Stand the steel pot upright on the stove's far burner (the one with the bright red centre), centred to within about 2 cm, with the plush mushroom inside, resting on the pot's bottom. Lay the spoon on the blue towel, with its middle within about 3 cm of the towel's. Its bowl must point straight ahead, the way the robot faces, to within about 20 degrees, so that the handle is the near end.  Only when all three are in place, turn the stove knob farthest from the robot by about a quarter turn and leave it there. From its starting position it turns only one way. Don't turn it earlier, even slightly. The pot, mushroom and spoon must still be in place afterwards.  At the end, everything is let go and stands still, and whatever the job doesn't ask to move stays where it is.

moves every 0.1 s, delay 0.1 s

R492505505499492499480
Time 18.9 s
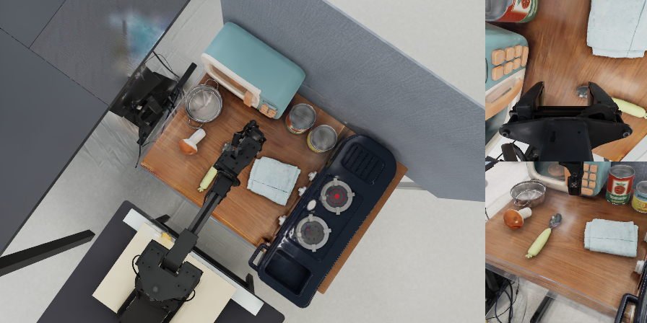C586 R504706276502599515476515404056

R488508510499484498480
R476516518498472498488
R467521524497464497500
R463522526497462497500
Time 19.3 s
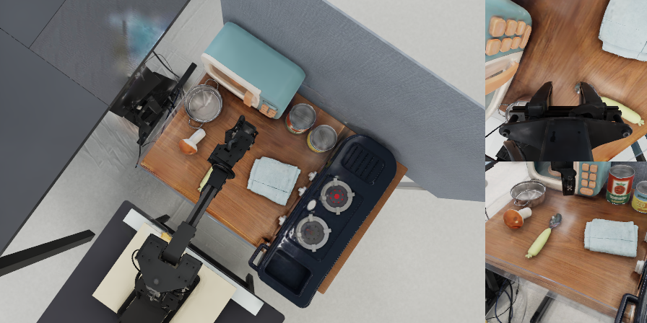C586 R498710281499599512502512401036

R463522527497461497500
R471517521498470497500
R480514515498478498500
R491507507499488499500
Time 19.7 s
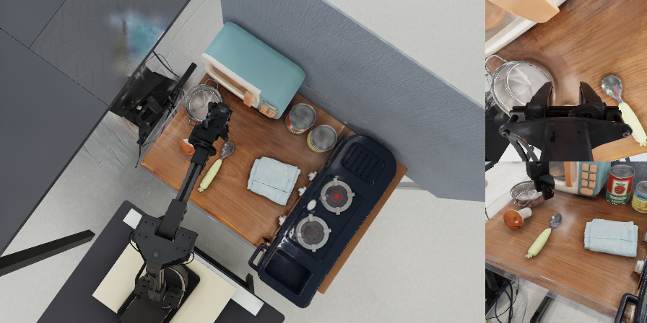C586 R485718291497600509546509412036

R500501503500496498500
R504499501
R504498501
R504498500
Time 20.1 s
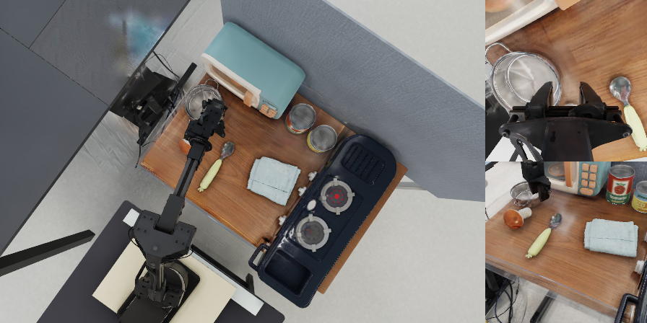C586 R483719293497600507551508415036

R504498500
R504499500
R503499500
R502498501
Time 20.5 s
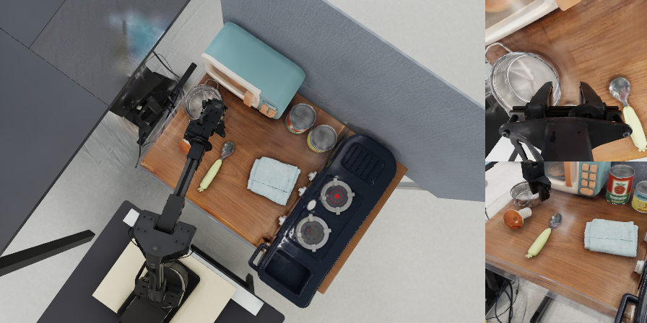C586 R483719293498600507552507415036

R502499500
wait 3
R494503504
R488505508
R490514506
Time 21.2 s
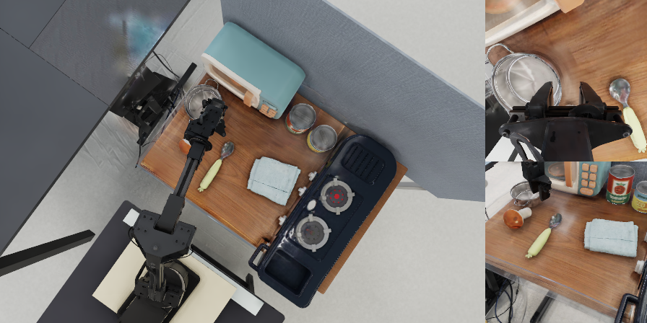C586 R483719293498600508553508415036

R492522504
R496524501
R498523499
R498514499500501501464
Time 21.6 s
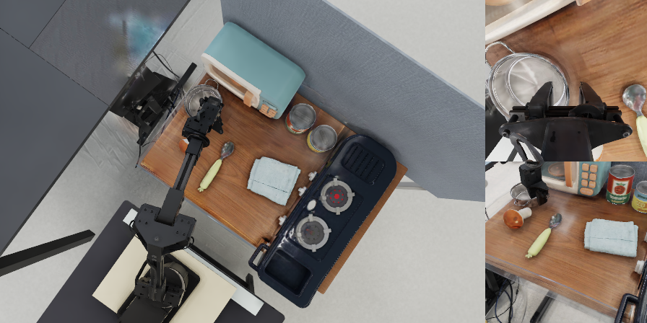C586 R482725295499600508554508416036

R498507498499501501464
R498503499499501501478
R498503499500501501492
R498502500500501501492
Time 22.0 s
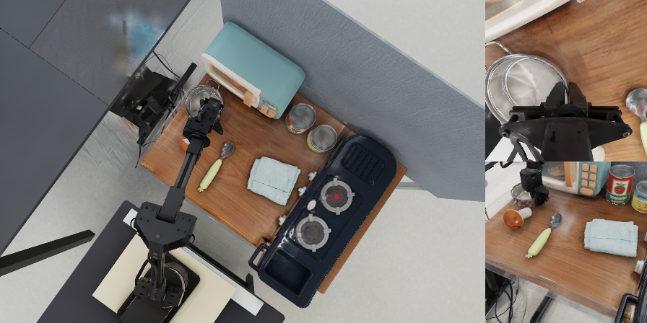C586 R482727295499600508554508416009

R499502499499501501492
R499493499
R499483500
R498468498
R496458494
R494456493503501500492
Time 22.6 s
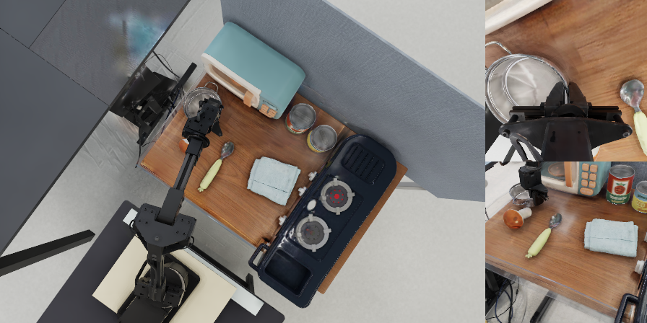C586 R481723293497600504554505416009

R493460490504501499492
R495476493
R497489497
R498496500
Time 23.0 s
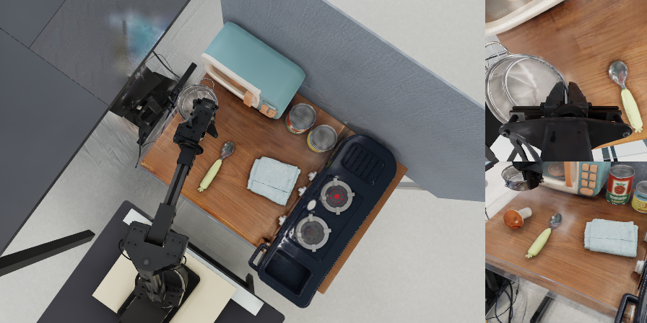C586 R479711291498600509553509416009

R499497500
R499496500
R499496500
R499496500
R500498500
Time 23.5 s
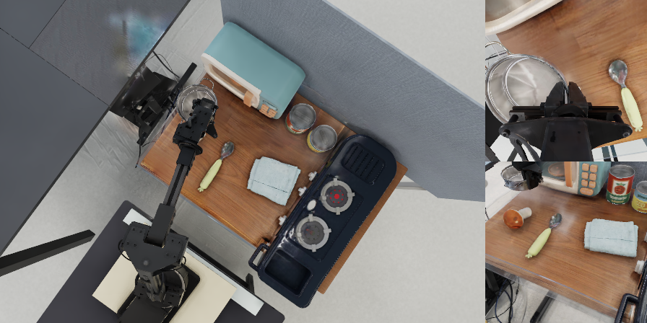C586 R479711291498600509553509416009

hold
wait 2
R507499490500507500492
R515498479500514500492
R527496465500525500492
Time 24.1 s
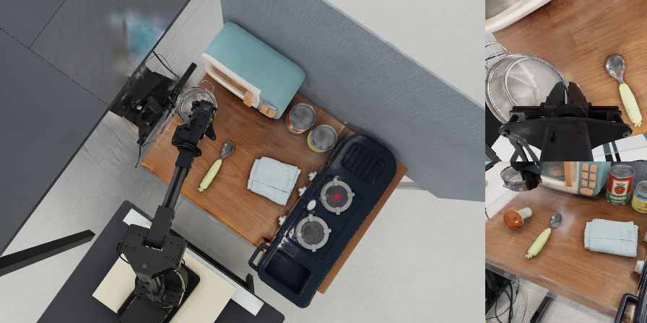C586 R478711288498600507549507413009

R538495456501533500492
R549493451501537499492
R552492452501538499492
R555494456501538499492
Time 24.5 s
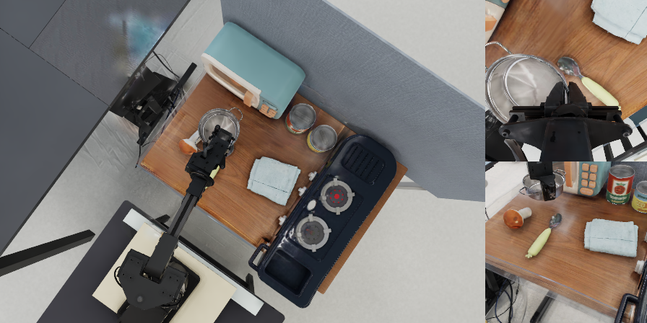C586 R490709271500600506508506400009

R557495458501539499492
R560496461501539499492
R562496463500539499492
R564497467500539500492
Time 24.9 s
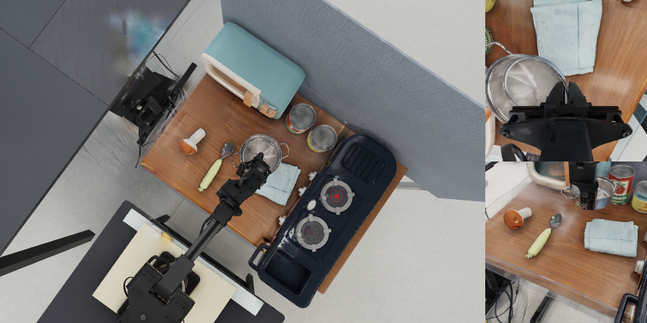C586 R510707255504600505457506410009

R567497471501538499492
R566499471500537500492
R565500470499537501492
R552504476499531501492
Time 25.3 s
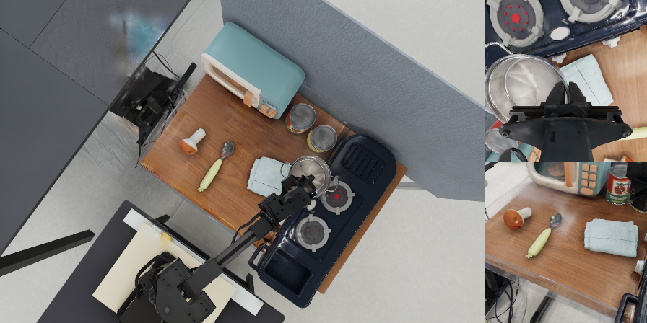C586 R532704246508600503418508443009

R538507481500526500492
R524512487500514500492
R517514491499504500492
R510518495
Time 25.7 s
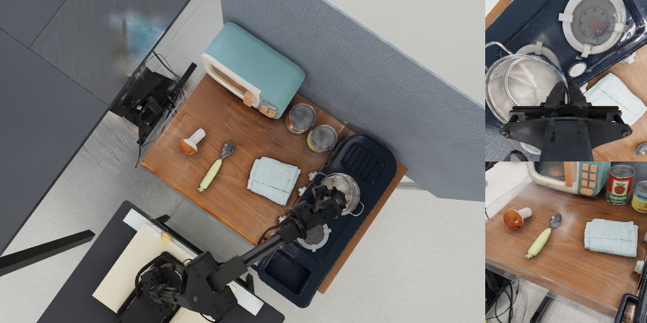C586 R544707240507600500405507469009

R506520496
R503521497
R502521497
R501515497500500501518
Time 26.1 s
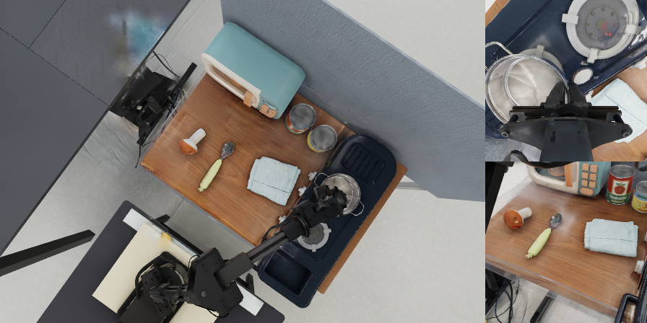C586 R546712240508600499405507470009

R502508497500500501518
R502504497500500500514
R502503497
R502503498
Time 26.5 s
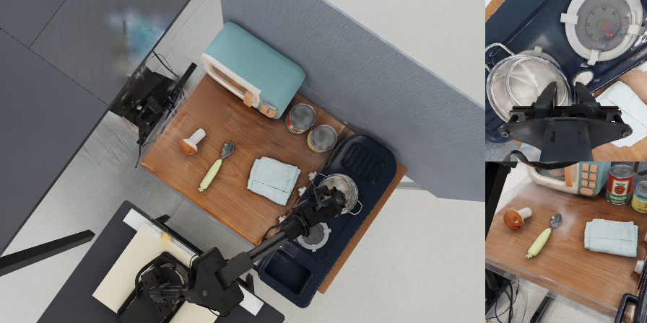C586 R546714240508600499405507470025

R502504497
R501503498
R501502498
R500502499
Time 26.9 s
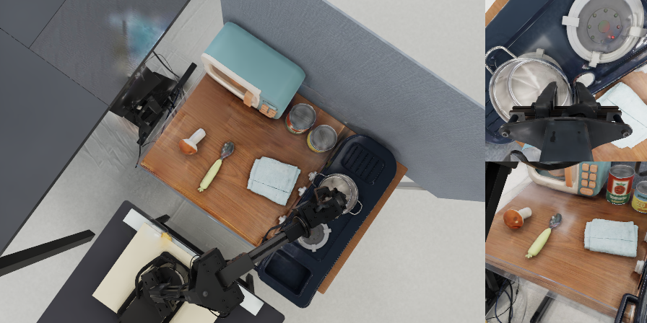C586 R547714239508600500405508470025

hold
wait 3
R500489501
R500476501
R489466508502505500522
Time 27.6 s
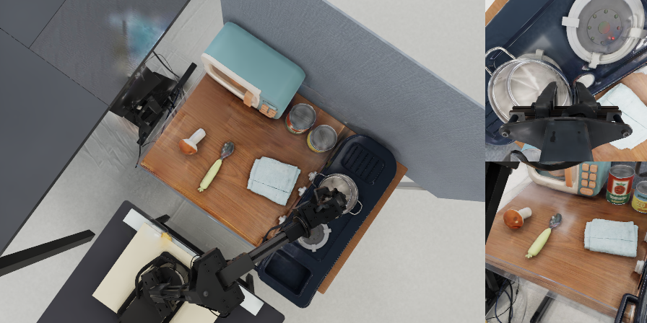C586 R546714239507600499405506470025

R477460514503510500522
R461470524504514499512
R449486533504515499500
R441499537504517502500
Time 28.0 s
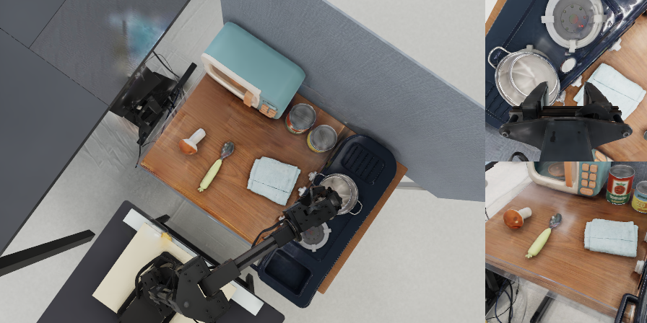C586 R537703242507600500401507489047

R442501537505521502500
R442502536505521501500
R442502535505518500500
R441504536505517501500
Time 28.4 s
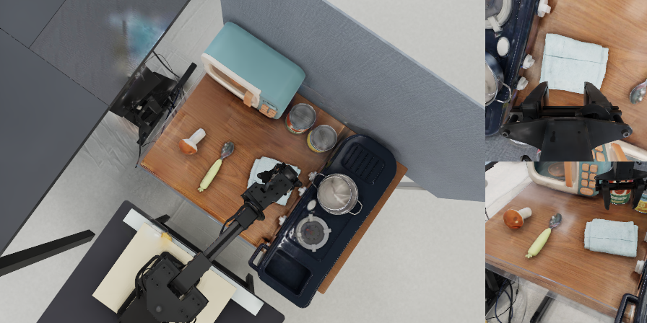C586 R516706254505600503403504522047

R440505535504517502500
R442505534504516501500
R444504532504515501500
R455502525504511501500
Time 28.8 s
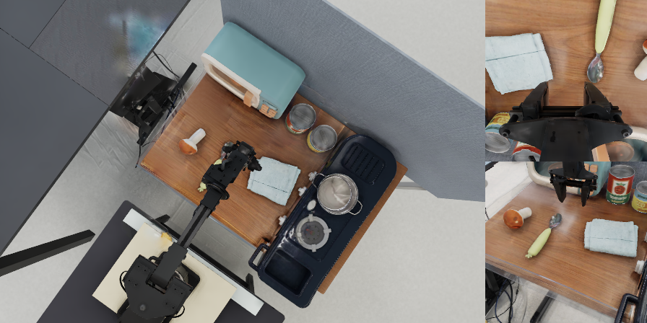C586 R495709267504600508414499551047

R466502518503507500500
R482501509501503499500
R492499504
R497499501
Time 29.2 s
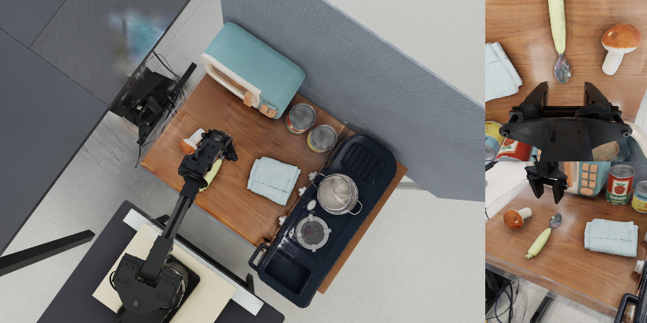C586 R484710273505599510419498558047

R498499501
R498499501
R499498501
hold
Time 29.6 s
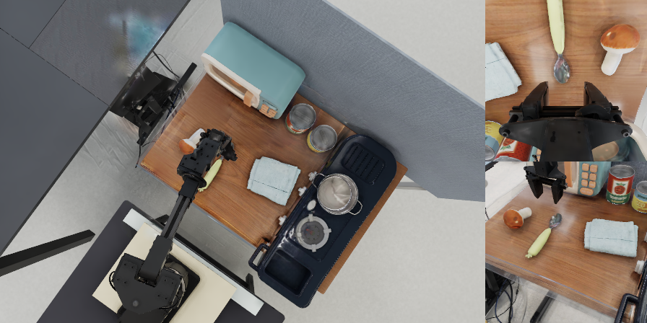C586 R484710274505599510419498558047

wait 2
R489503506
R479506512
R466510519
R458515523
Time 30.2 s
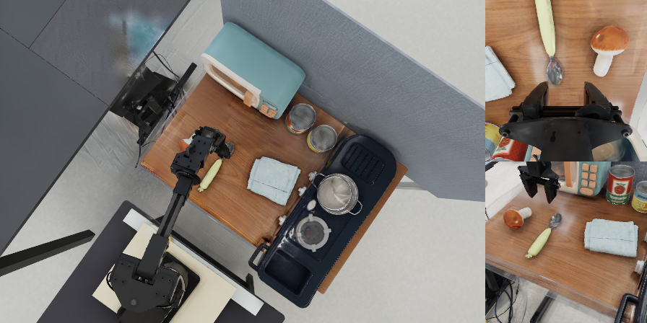C586 R479710276505599510420498560047

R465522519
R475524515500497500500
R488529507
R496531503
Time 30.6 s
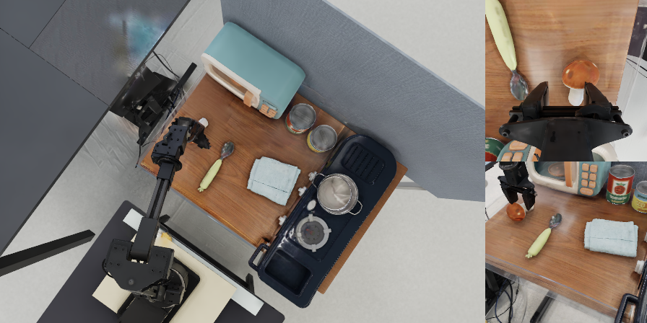C586 R467718282505599510419498559047

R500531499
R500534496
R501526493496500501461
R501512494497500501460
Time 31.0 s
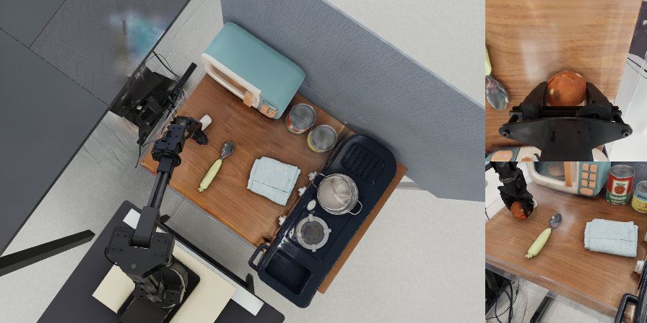C586 R466726285506599514418497557044

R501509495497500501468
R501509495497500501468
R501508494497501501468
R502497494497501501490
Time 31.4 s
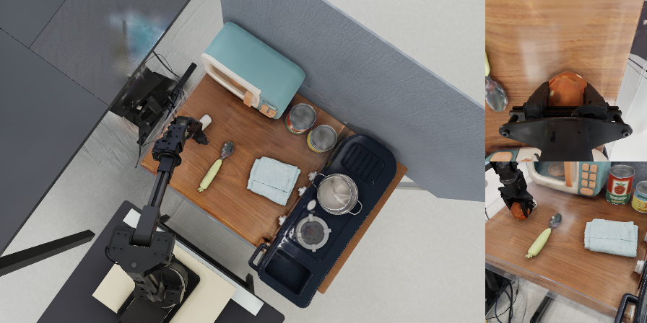C586 R466726285506599514418497557041

R503486494
R512475494
R520467494
R517474498503501499490
R509484502504501499490
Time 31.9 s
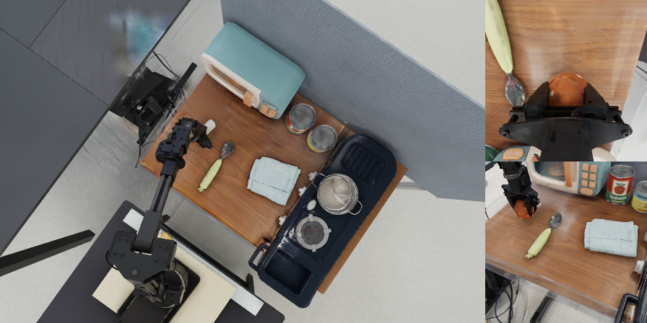C586 R470722281506599509418500557041

R503491503
R501492503
R501492503
R501492504
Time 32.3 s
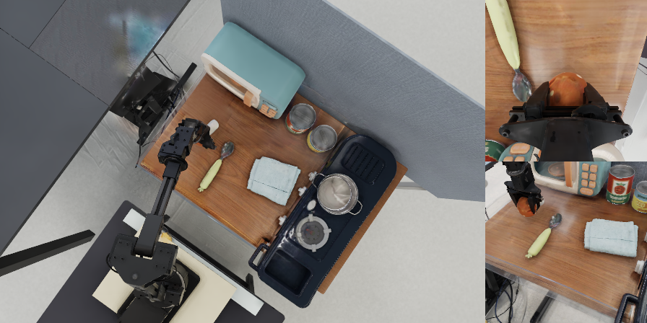C586 R471721281506599510418500558041

R501494503
R501497502
R500498501
hold
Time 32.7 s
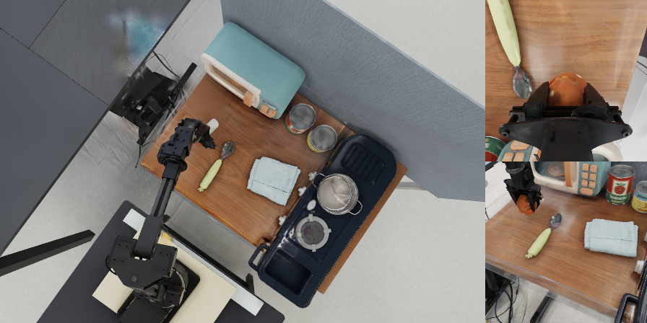C586 R471719281507599511418499557041

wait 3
R512497494
R525493488
R544488479
R557487471500503501490
R564485467500505501490
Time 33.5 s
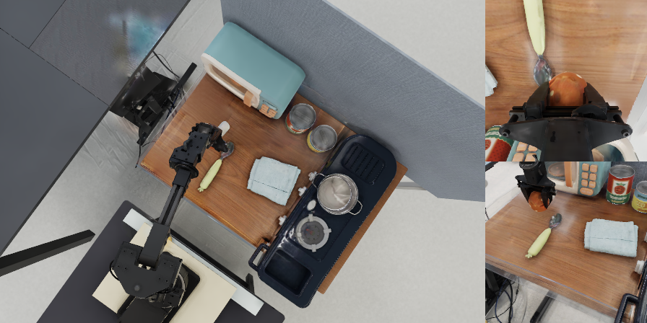C586 R481716277507599512416499554041

R566485466500505501490
R566484467500505500490
R566484468500505500490
R566484468501505500490
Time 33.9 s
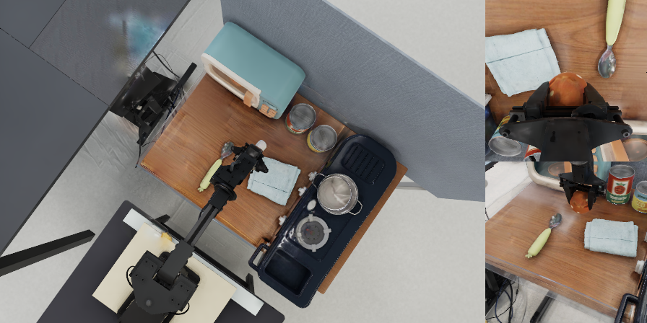C586 R505710265506599510416500554041

R565486467501504501490
R565489465500504501490
R565490465500504501490
R564493466500504501490
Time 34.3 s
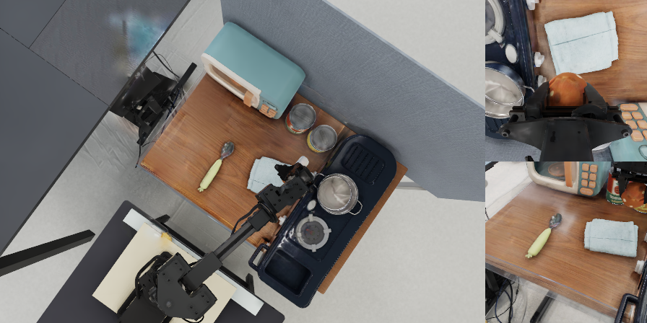C586 R529702254507599511416500555041

R562498467500504501490
R547509473500504501490
R533518480500503501490
R517523489
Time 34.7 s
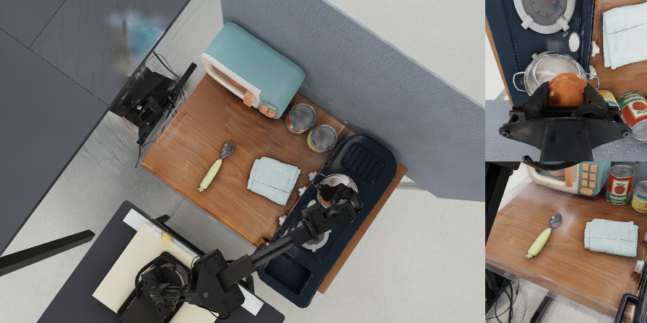C586 R550701243508599511418500557041

R507524496
R501523500
R500522502
R498525501
